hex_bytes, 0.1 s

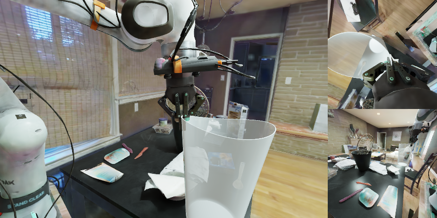R 56 139 434, 10 99 0, -99 10 3, 6. Camera 530, 0 21 98, 100 -2 0

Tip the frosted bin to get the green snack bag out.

82580A8918237F97BCFF3
